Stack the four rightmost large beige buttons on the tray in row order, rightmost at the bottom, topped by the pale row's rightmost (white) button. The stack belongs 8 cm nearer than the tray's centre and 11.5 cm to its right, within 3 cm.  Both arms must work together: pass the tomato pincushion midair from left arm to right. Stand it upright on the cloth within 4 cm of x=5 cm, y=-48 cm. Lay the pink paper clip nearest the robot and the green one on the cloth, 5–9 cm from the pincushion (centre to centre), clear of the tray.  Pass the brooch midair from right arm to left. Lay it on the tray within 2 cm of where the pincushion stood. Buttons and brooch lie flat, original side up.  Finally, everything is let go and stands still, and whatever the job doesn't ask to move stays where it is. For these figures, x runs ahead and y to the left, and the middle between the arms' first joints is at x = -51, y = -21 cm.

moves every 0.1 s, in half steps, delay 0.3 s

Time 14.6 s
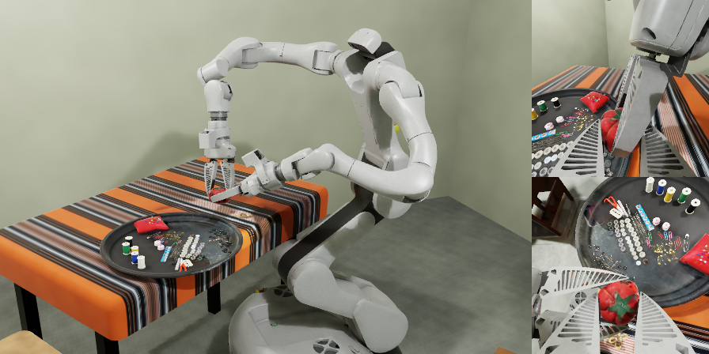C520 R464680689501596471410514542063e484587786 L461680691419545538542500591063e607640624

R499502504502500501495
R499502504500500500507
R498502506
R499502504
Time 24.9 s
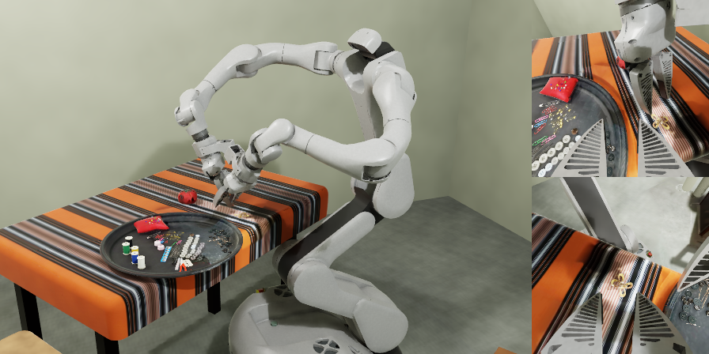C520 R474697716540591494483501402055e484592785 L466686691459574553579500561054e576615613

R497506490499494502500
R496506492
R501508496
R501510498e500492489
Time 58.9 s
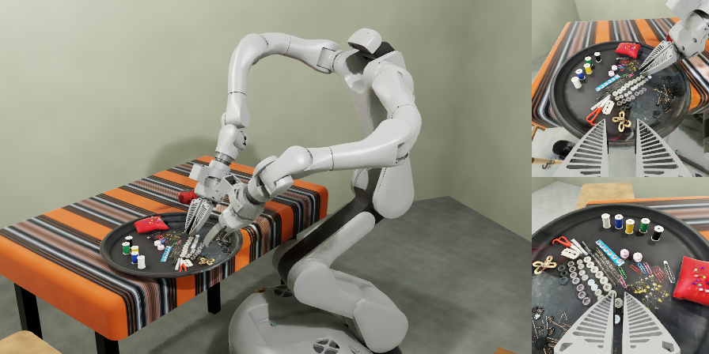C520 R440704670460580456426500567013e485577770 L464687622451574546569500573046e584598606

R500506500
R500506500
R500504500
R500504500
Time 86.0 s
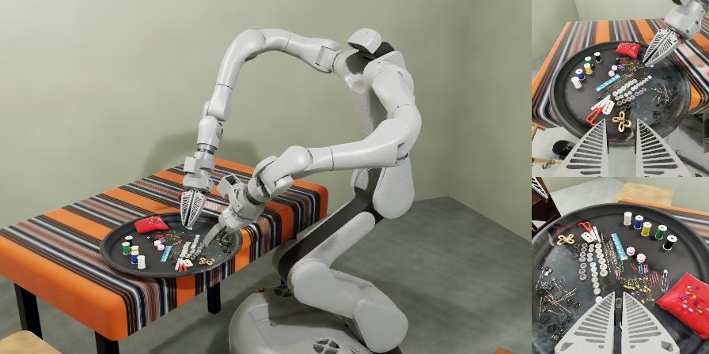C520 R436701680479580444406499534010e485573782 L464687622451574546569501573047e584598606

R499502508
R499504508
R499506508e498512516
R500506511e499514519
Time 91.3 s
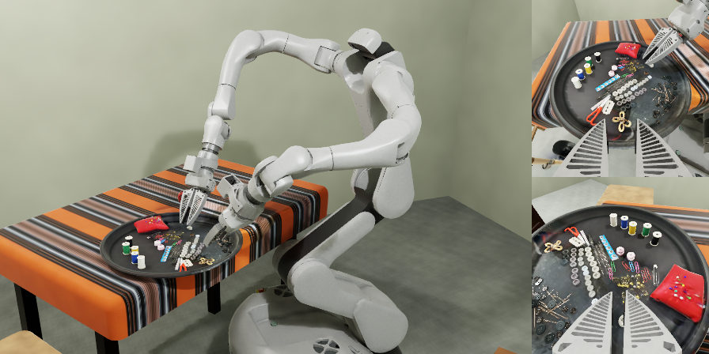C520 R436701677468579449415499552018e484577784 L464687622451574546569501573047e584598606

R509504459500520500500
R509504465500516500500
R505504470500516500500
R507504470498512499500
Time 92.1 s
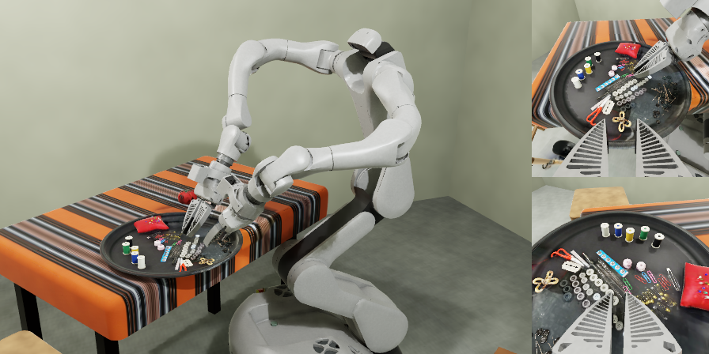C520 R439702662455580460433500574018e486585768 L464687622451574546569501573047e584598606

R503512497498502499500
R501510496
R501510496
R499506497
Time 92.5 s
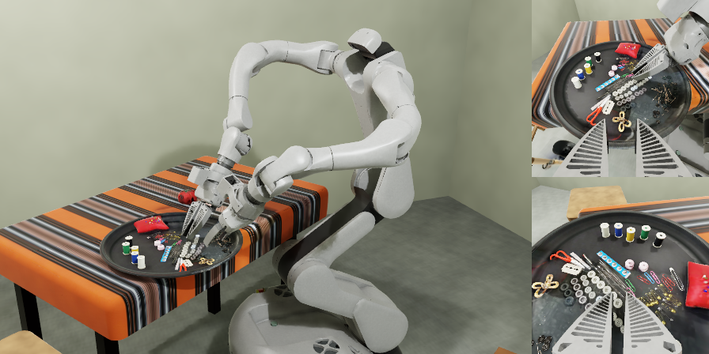C520 R439703661454580461435500576018e486587766 L464687622451574546569501573047e584598606

hold
hold
hold
hold
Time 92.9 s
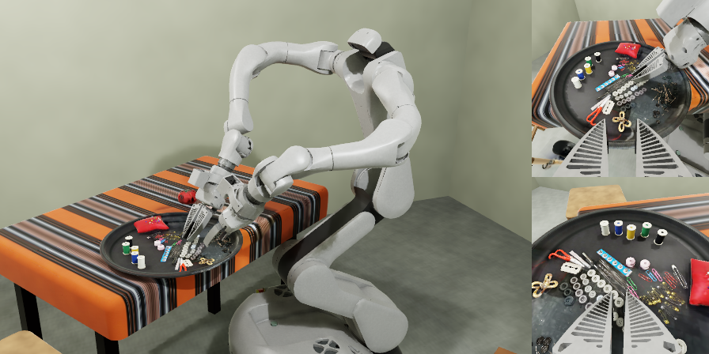C520 R439705661454580461435500576018e486588765 L464687622451574546569501573047e584598606

R500504500
R500508500502502501500
R498508499
R500508500
R502508501
R501506503
R499506502
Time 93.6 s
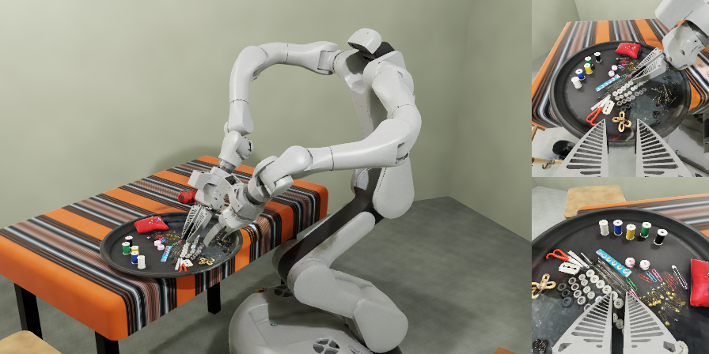C520 R439706660454580462435499576018e487589764 L464687622451574546569501573047e584598606

R499506502
R501506503
R499504502
R499504502
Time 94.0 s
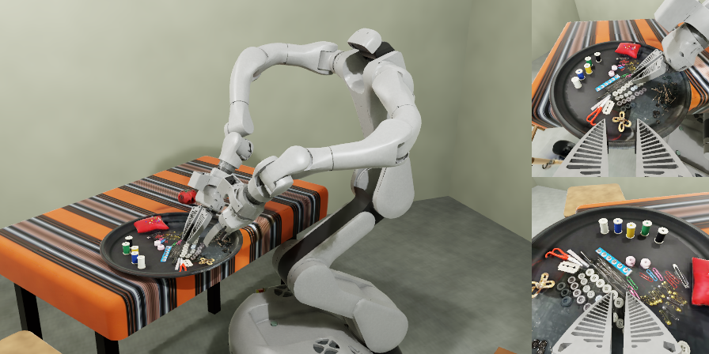C520 R439707660454580462436499577018e487590764 L464687622451574546569501573047e584598606

R499504502
R501504503
hold
hold
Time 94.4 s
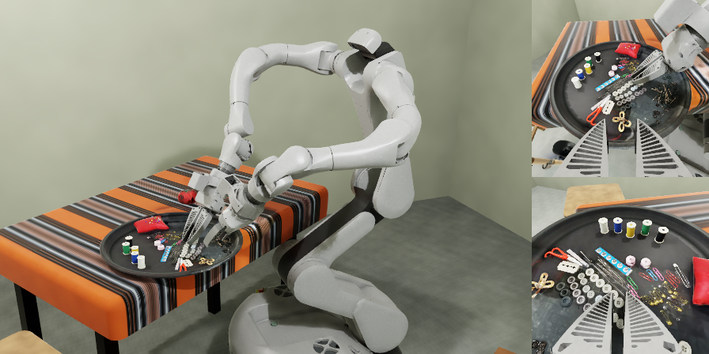C520 R439707660454580462436499577018e487590764 L464687622451574546569501573047e584598606

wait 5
R499502502500500500495
R499502502500500500495
R501502503500500500495
R501502503500500500495
R501502503500500500495
R501502503501498498495
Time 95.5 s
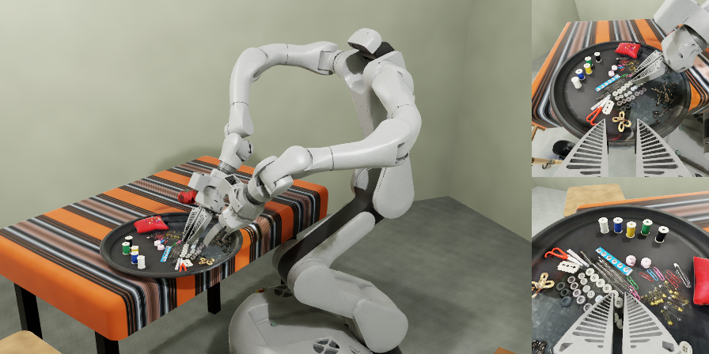C520 R439707660454580462436500577014e487590764 L464687622451574546569501573047e584598606

R501496503501498498508
R501490503
R500474504
R499458504
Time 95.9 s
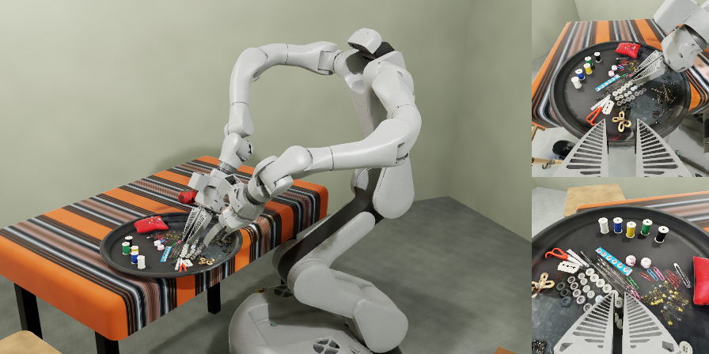C520 R439707660454580461435500576014e487590764 L464687622451574546569501573047e584598606

R492462521
R488474538
R482486560
R478488564
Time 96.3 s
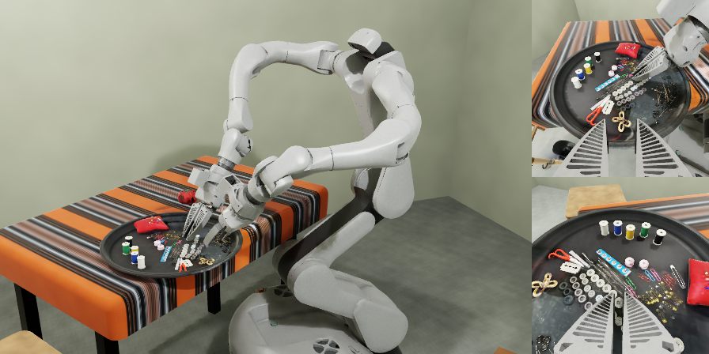C520 R439703662455580461435500576014e486586767 L464687622451574546569501573047e584598606

R480490561
R485490535
R488492527
R490492528
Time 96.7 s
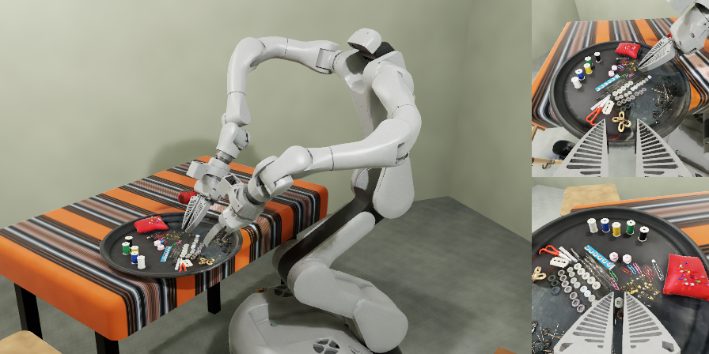C520 R437702674455581462435500576014e484582775 L464687622451574546569501573047e584598606

R489494530
R490492522
R491492518
R494492515
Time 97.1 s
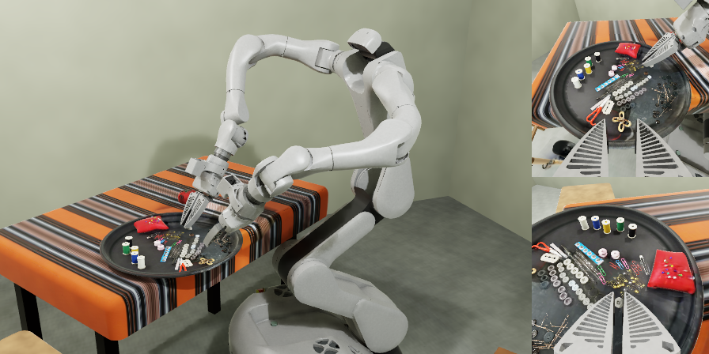C520 R435702680455581462435500576014e484580780 L464687622451574546569501573047e584598606

R495494509
R496498505
R496500505
R495502507
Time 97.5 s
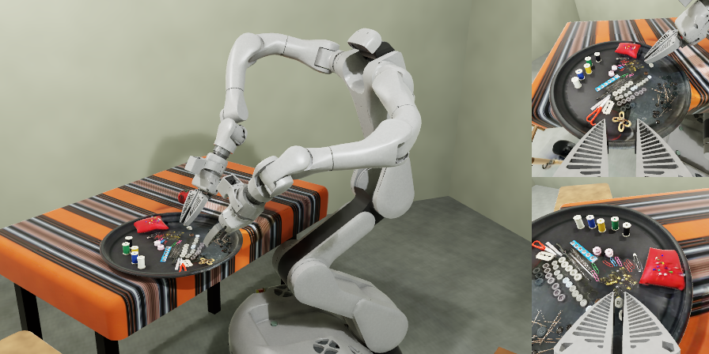C520 R434702683455581462435500576014e484579783 L464687622451574546569501573047e584598606

R497504508
R498504506
R500502504
hold
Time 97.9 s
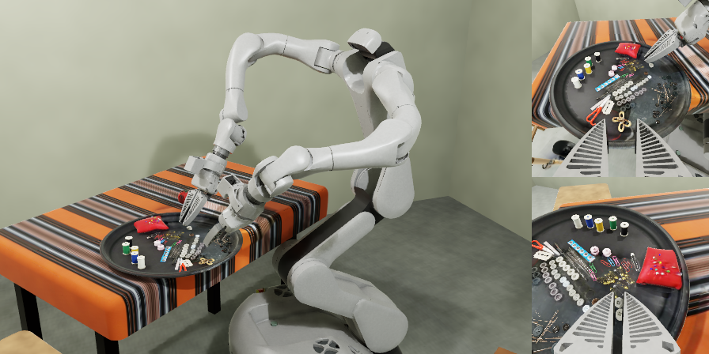C520 R433702685454580462435500576014e484579784 L464687622451574546569501573047e584598606

hold
hold
hold
R506500502
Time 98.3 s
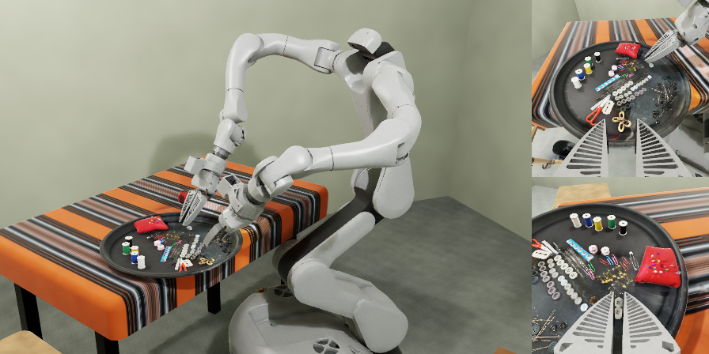C520 R433703685455580461435500576014e484580785 L464687622451574546569501573047e584598606

R511502506
R509502510
R505502508
R504500508
R502502507
R500504504
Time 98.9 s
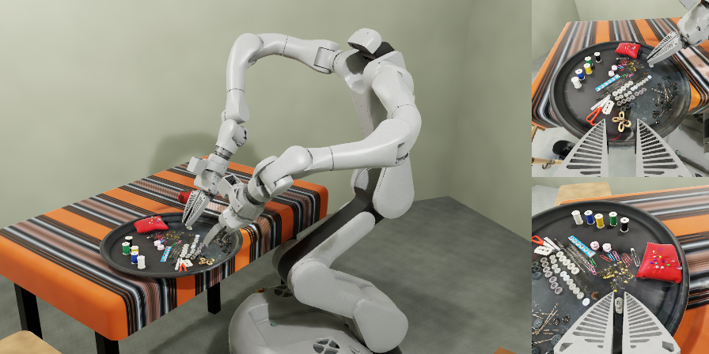C520 R436703686455580461435500576014e484580786 L464687622451574546569501573047e584598606

R499504502
R501506503
R499506502
R499506502
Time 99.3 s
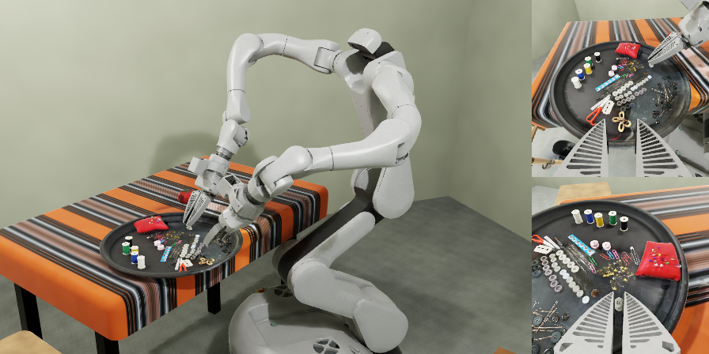C520 R436704687455580461435500576014e484580786 L464687622451574546569501573047e584598606

R497504501
hold
hold
hold
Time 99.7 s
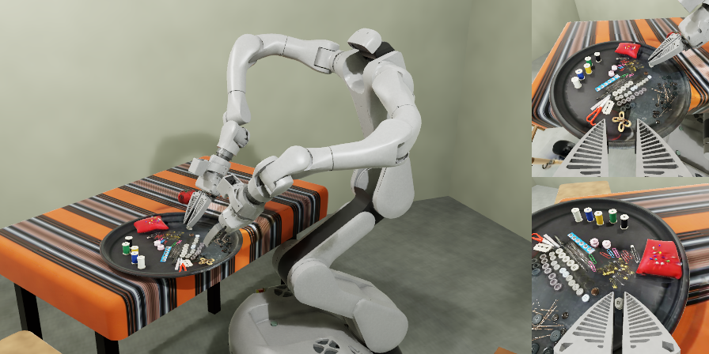C520 R437705687455580461435500576014e484580786 L464687622451574546569501573047e584598606

R497500501501502503514
R498500499499500502511
R503500499500500500506
R504502500
hold
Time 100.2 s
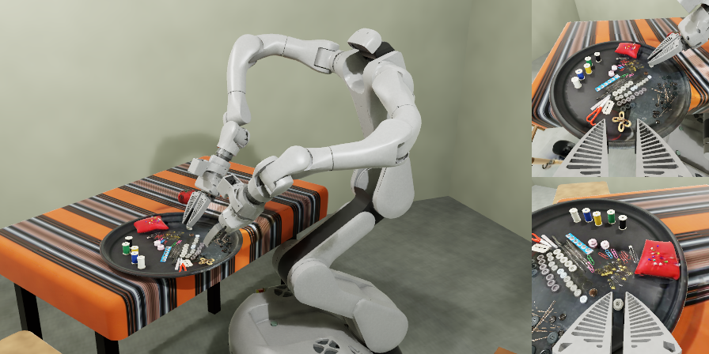C520 R436705687454580461435499576024e484581786 L464687622451574546569501573047e584598606

R504502501
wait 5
R502494501
R503486499
R499478487500498500495
R499474474499496502495
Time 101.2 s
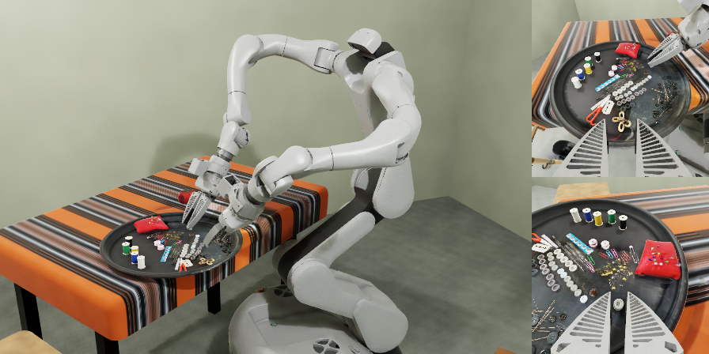C520 R436705688454580462436499576024e484580786 L464687622451574546569501573047e584598606

R500482449497490501500
R501488428498486499500
R501496439500488500500
R506500438500488500500
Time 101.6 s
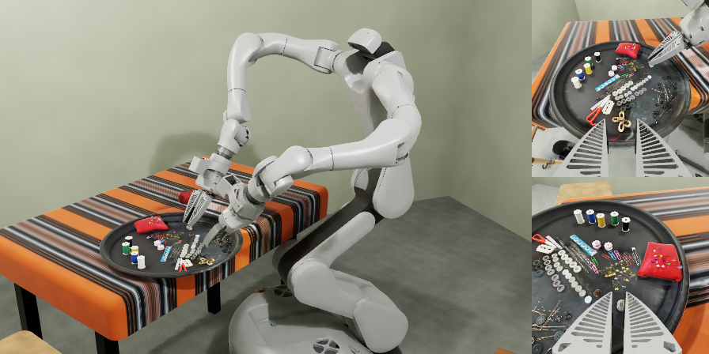C520 R437702683455580460433499574019e484579784 L464687622451574546569501573047e584598606

R507500430500486500500
R508498426500486500500
R507500447500490500500
R505500457498492499500
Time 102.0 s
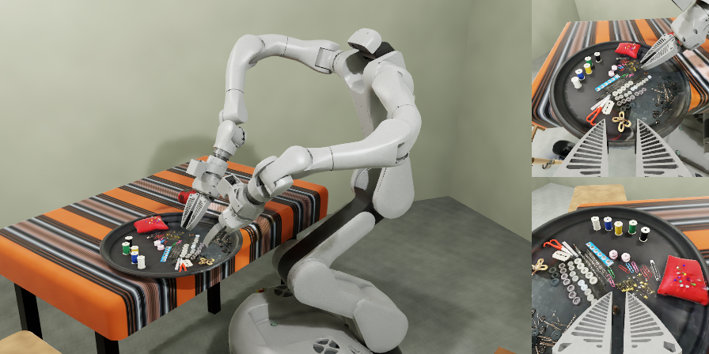C520 R437702671459580457427499568019e484581776 L464687622451574546569501573047e584598606

R504500459498492499500
R504498461500494500500
R504498467499494502500
R504498472
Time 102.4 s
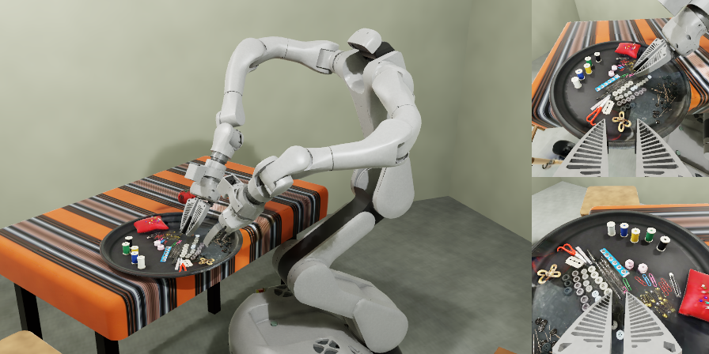C520 R438702662462580454423500564019e485583770 L464687622451574546569501573047e584598606

R503498480
R501502485500496500500
R502506490
R501508492
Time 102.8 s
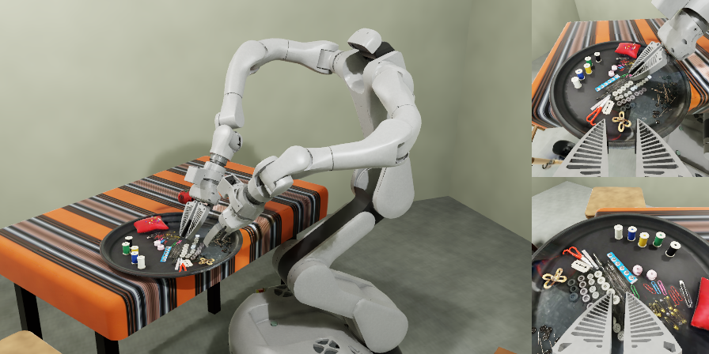C520 R438702658462580453422499562019e486584767 L464687622451574546569501573047e584598606

R501508492
R499508491
R498506493
R500502494
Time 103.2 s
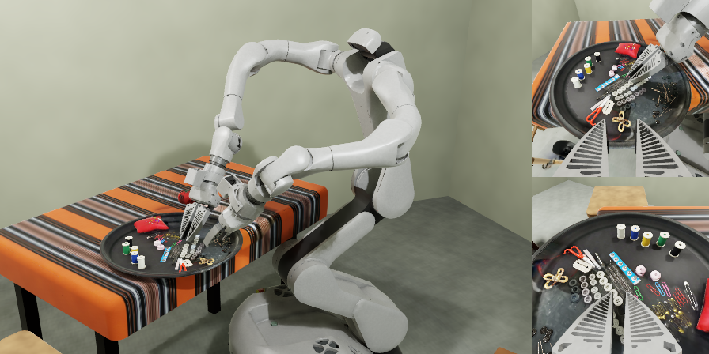C520 R439704657463580453421500562019e486586766 L464687622451574546569501573047e584598606

R500500496
R498498495
R497496497
R497496497
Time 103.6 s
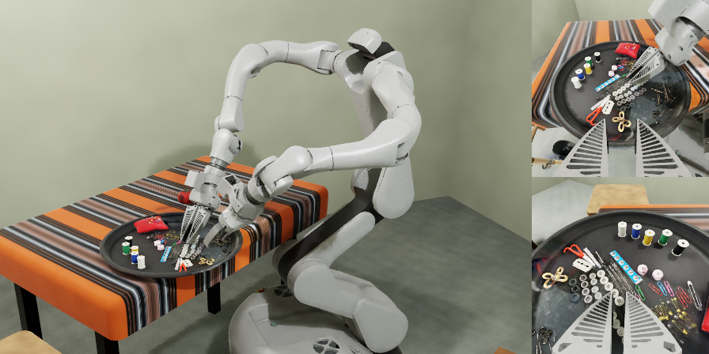C520 R439705657463580453421500561019e486587765 L464687622451574546569501573047e584598606

R497496497
R497496497
R497496497
R497496497
R497498497
R497498497
hold
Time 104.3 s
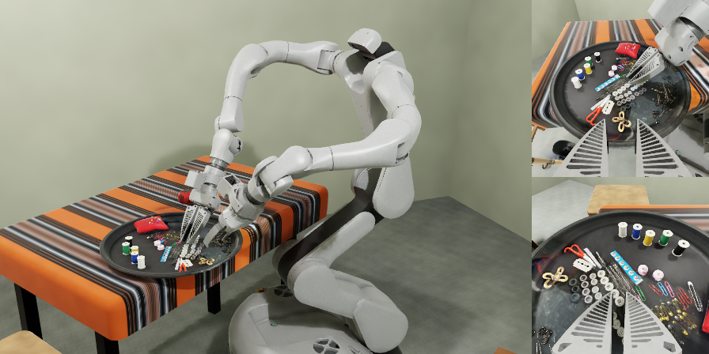C520 R439705656463580453421500561019e486587765 L464687622451574546569501573047e584598606

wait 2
R500504500
R499508502
R499508502
R497508501
R499510502
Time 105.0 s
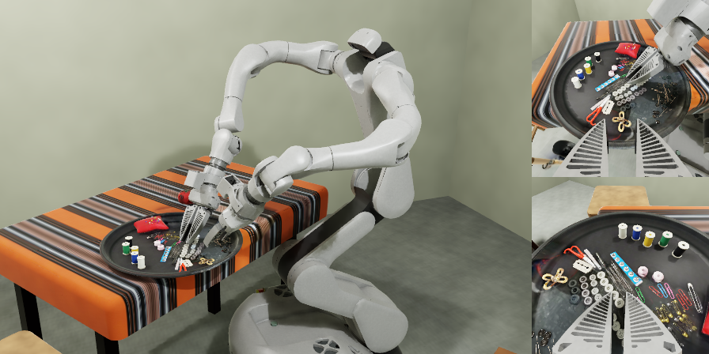C520 R439705656463580453421500561019e486587765 L464687622451574546569501573047e584598606

R499510502
R499508504
R499506504
R499506502
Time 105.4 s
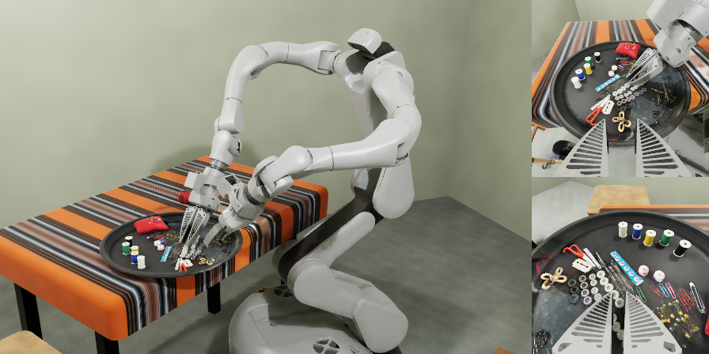C520 R439706656463580453421500561019e486588765 L464687622451574546569501573047e584598606

R499506502
R499506502
R499504504
R499502504
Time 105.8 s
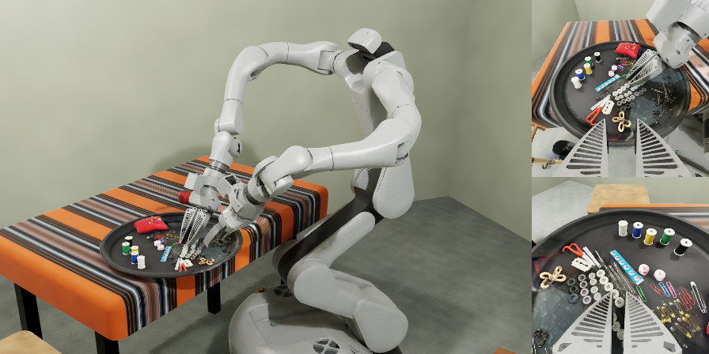C520 R439707656463580453421500561019e487589765 L464687622451574546569501573047e584598606

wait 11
R499502502
R499502502500498500495
R499502502500498500495
R499502502500500500495
R502500501500500500495
R502500501500500500495
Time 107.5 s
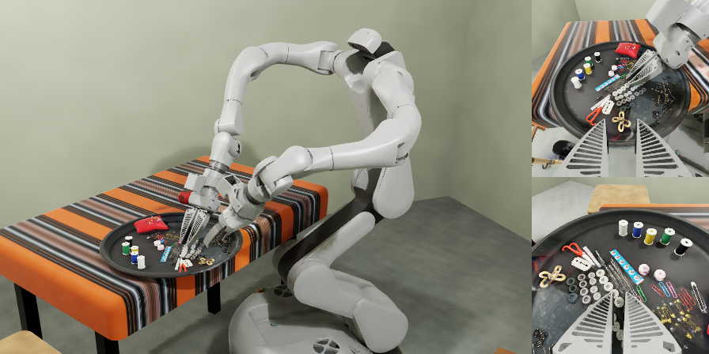C520 R438707656463580452420500560014e486589765 L464687622451574546569501573047e584598606

R502500501500500500495
R502494501501500498508
R502488501
R500470500
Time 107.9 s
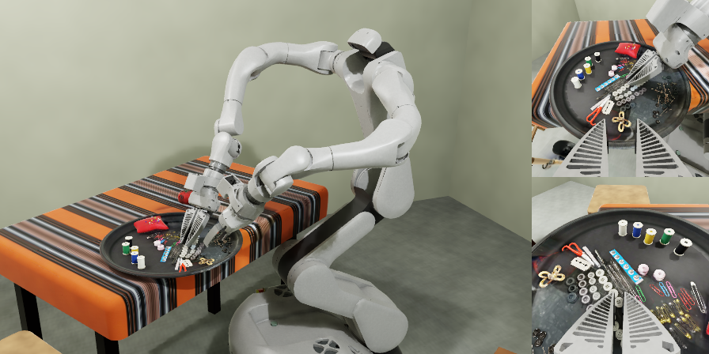C520 R438707656463580452420500560013e486588765 L464687622451574546569501573047e584598606

R503454499
R498458518
R494470540
R488484562
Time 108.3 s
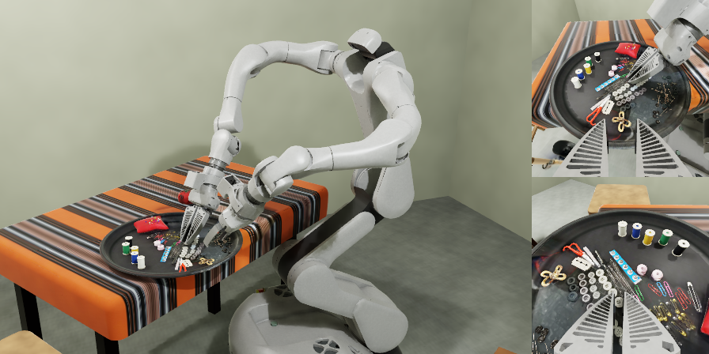C520 R439703657464580453420499560013e486586767 L464687622451574546569501573047e584598606

R485490569
R486492567
R489492541
R492492533
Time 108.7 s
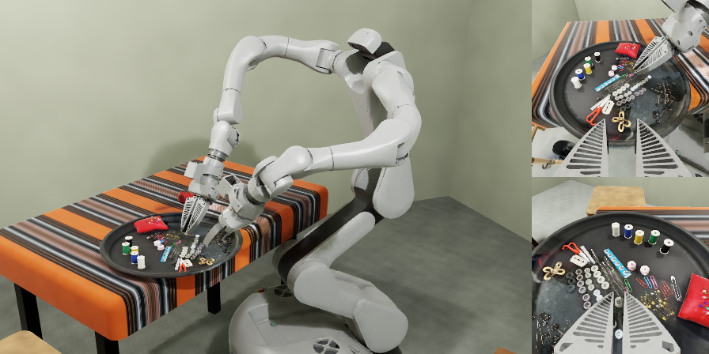C520 R438701668464581453420500560013e485580774 L464687622451574546569501573047e584598606

R494494534
R494494534
R493494525
R494494521
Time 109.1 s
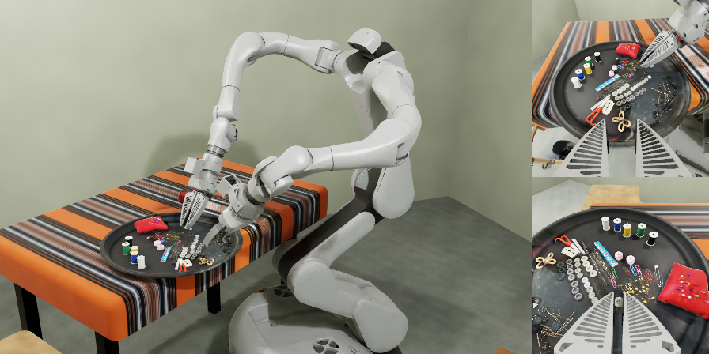C520 R436701677464581453420500560013e484577782 L464687622451574546569501573047e584598606

R496494518
R497494509
R497498508
R497502508
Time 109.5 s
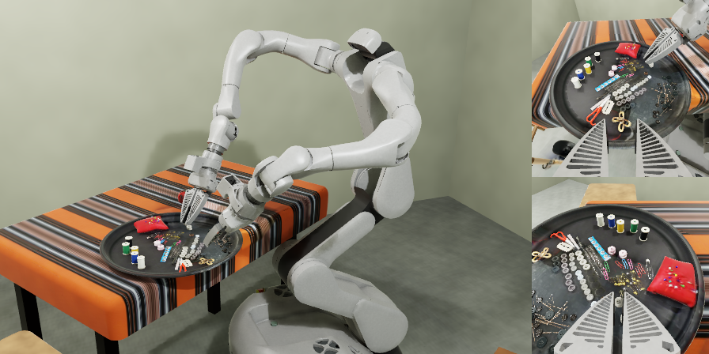C520 R435700682464580453420500560013e484576786 L464687622451574546569501573047e584598606

R497502508
R500504506
R500504506
R500504504
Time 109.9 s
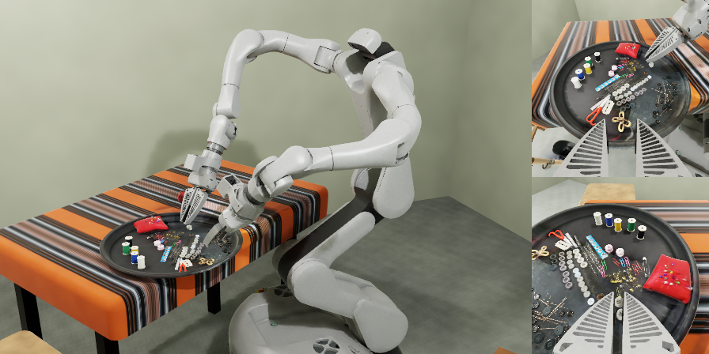C520 R435701684464580453420500560013e484576787 L464687622451574546569501573047e584598606

hold
hold
hold
hold
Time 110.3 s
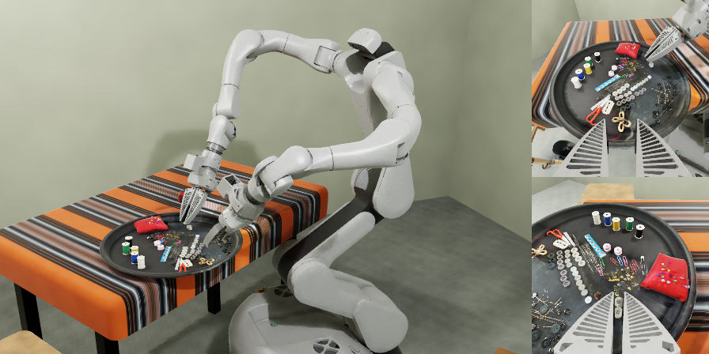C520 R434701685464580452420500560013e484576788 L464687622451574546569501573047e584598606

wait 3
R505500504
R507502509
R506504513
R500500511
R501500509
R498500506
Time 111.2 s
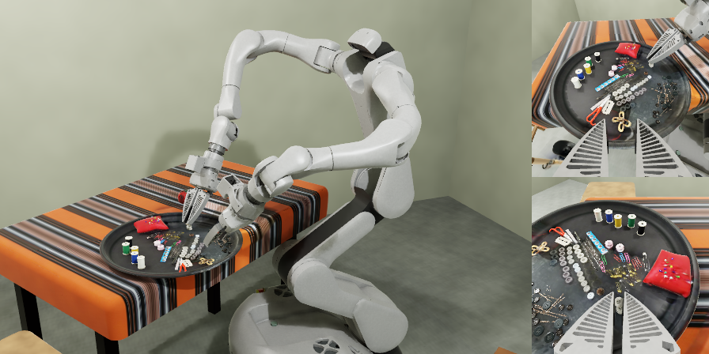C520 R437702686465580452420501560013e485576789 L464687622451574546569501573047e584598606

R498502506
R497504503
R497506503
R497504503
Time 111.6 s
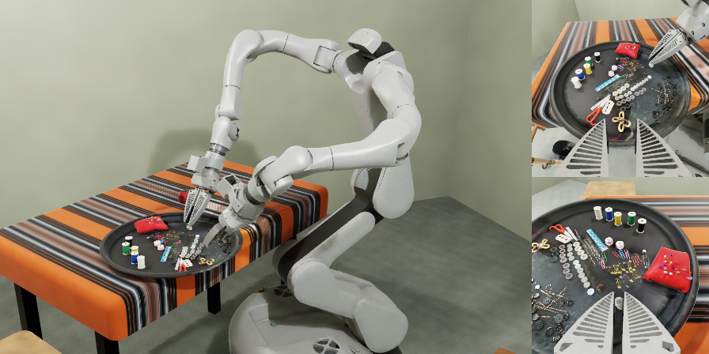C520 R437703687464580452420500560013e485576790 L464687622451574546569501573047e584598606

R495502502
R493500502
R493502502
R493500502
